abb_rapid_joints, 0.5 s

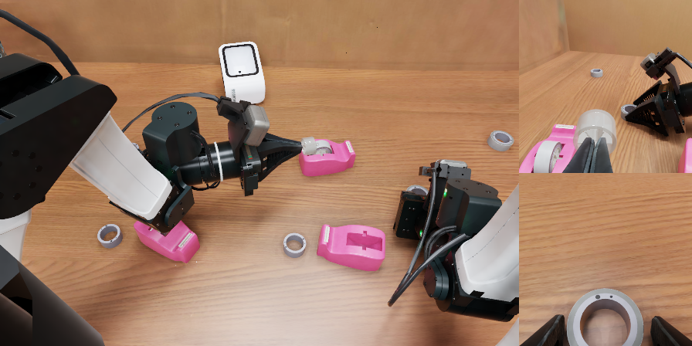R joints -8 108 14 62 0 1, 352 -301 14, 86 -13 -49, -15 -99 0, 51. L joints -26 123 48 72 48 1, 363 -74 127, 26 -97 -2, -97 -26 2, 3. Camera -22 -31 545, 63 1 -78, 2 -100 0
T_ROB_R: MoveAbsJ [-8.2,108.0,14.1,62.3,-0.1,0.6], vmax, fine, tool0;
T_ROB_R: g_MoveTo 50.9;
T_ROB_L: MoveAbsJ [-26.1,122.8,47.7,71.9,48.4,1.3], vmax, fine, tool0;
T_ROB_L: g_MoveTo 3.2;

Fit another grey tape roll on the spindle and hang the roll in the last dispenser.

T_ROB_R: MoveAbsJ [-8.2,108.0,14.3,61.7,-0.1,0.6], vmax, fine, tool0;
T_ROB_R: g_MoveTo 36.9;
T_ROB_L: g_MoveTo 0.0;
